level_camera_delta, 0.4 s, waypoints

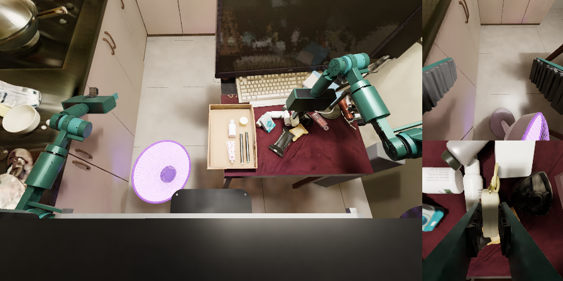R 376 777 431, -1 100 -1, 100 1 0, 17. L -454 729 500, 1 65 76, 100 -1 -1, 80. Base. Camera 842, 0 93 37, 100 0 0

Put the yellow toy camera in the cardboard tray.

R472458499502501500495 L500500500500500500500 B500500500
